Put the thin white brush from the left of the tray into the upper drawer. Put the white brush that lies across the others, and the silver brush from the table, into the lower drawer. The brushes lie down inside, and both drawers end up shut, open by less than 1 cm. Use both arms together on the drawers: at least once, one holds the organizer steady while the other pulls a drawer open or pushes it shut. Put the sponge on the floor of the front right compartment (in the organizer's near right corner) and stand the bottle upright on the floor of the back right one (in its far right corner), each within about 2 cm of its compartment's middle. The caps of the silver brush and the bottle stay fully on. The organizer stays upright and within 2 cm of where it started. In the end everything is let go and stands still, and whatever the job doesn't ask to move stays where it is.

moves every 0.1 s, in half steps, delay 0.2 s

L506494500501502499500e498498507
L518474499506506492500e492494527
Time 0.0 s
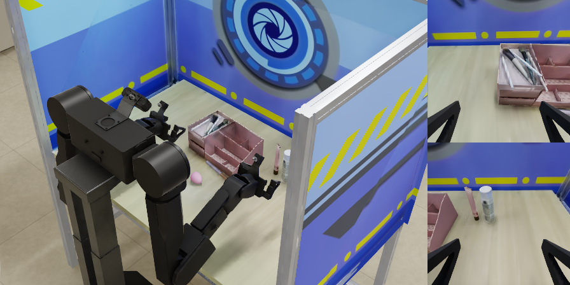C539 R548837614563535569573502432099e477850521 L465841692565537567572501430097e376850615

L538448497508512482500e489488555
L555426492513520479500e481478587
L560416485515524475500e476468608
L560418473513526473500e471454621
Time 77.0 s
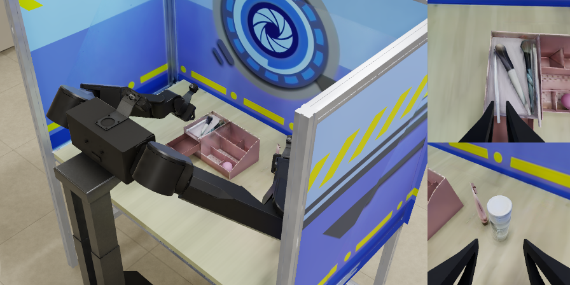C539 R568847643516558580598501479054e550795531 L480841702541579546575500434014e389798687

L501526501
L500526500
L496522498
L494516497
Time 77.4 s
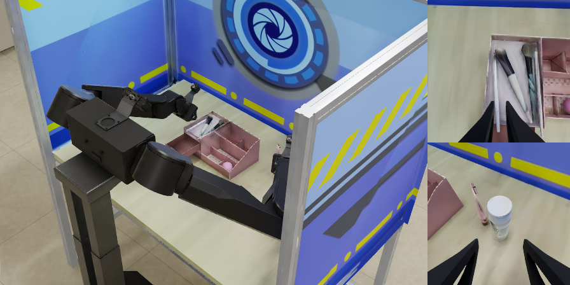C539 R568847643516558580598501479054e550795531 L482842704541579546575500434014e390799687

L494512494
L494512494
L494512494
L497510494
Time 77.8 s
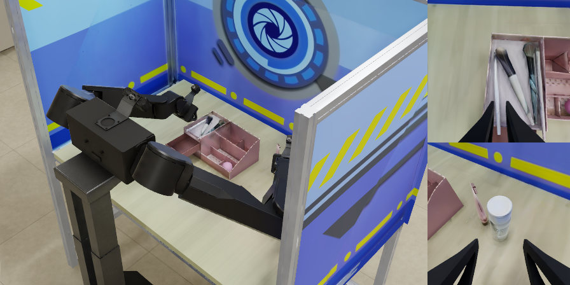C539 R568847643516558580598501479054e550795531 L482844704540579546575500434014e390800686

L497506497
hold
hold
hold
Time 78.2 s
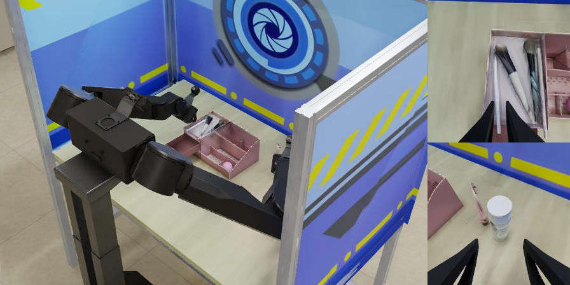C539 R568847643516558580598501479054e550795531 L481845704540580546575500434014e390800686

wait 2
L500514503500496500500
L500528506500492500500
L499528501499494501500
L498524504499494501500
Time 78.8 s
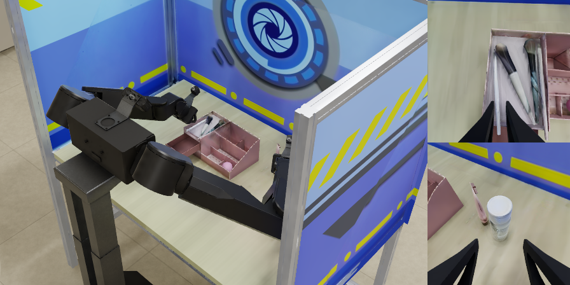C539 R568847643516558580598501479054e550795531 L482847704540579546576500435014e390801686

L498518510
L500520508500494500500
L500520506
L504516504
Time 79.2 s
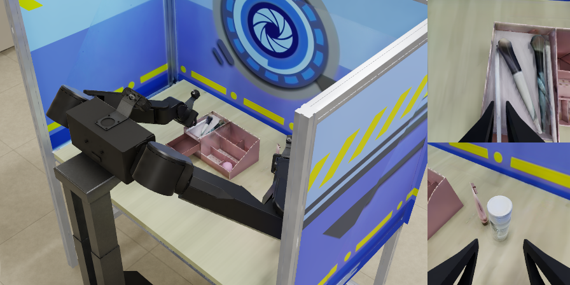C539 R568847643516558580598501479054e550795531 L481851705538579547578500437014e391804684

L504510507
L504512507
L504512507
L503510506
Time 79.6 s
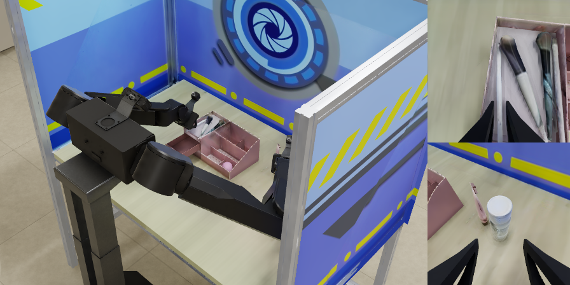C539 R568847643516558580598501479054e550795531 L482853706538580548579500438014e392805683

L500506503
hold
hold
hold
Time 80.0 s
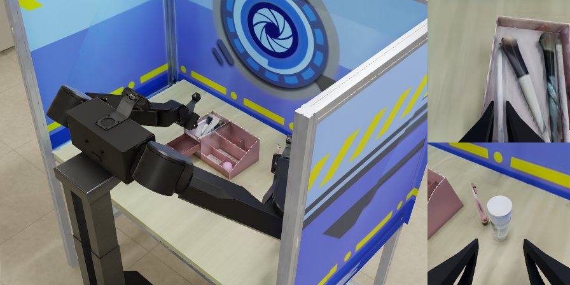C539 R568847643516558580598501479054e550795533 L482855706537580548579500438014e392806683

R502512517 L503502500500500500493
R505524534500498500500 L503500500500500500493
R510536548500496500500 L501500499500500500489
R516538549 L500500500500500500494
R523536536499502499500 L496492496500498500495
R520530527 L492484491500498500495
